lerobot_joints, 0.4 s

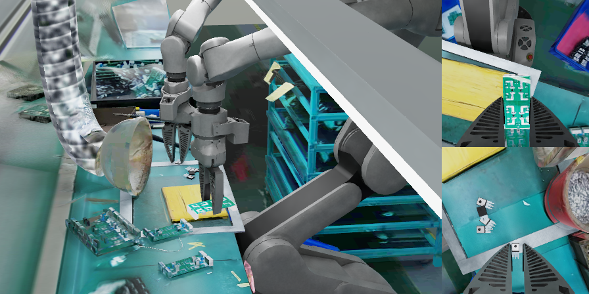R joints 17 -38 -125 -85 71 -59 27, 528 -243 19, 1 0 -100, 84 -55 0, 22. L joints -13 28 121 -61 5 -51 -58, 556 168 62, -1 -1 -100, -12 99 -1, 52. Camera 1037 1665 815, -30 -88 -36, -95 32 0
{"right_j1.pos": 16.9, "right_j2.pos": -38.1, "right_j3.pos": -124.9, "right_j4.pos": -85.1, "right_j5.pos": 71.1, "right_j6.pos": -59.4, "right_j7.pos": 27.5, "right_grip.pos": 18, "left_j1.pos": -13.2, "left_j2.pos": 27.5, "left_j3.pos": 121.0, "left_j4.pos": -61.2, "left_j5.pos": 5.4, "left_j6.pos": -50.9, "left_j7.pos": -57.6, "left_grip.pos": 43}

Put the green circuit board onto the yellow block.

{"right_j1.pos": 16.6, "right_j2.pos": -38.0, "right_j3.pos": -125.0, "right_j4.pos": -85.0, "right_j5.pos": 71.0, "right_j6.pos": -59.3, "right_j7.pos": 27.6, "right_grip.pos": 18, "left_j1.pos": -11.5, "left_j2.pos": 19.8, "left_j3.pos": 119.4, "left_j4.pos": -63.8, "left_j5.pos": -10.0, "left_j6.pos": -21.1, "left_j7.pos": -67.0, "left_grip.pos": 41}
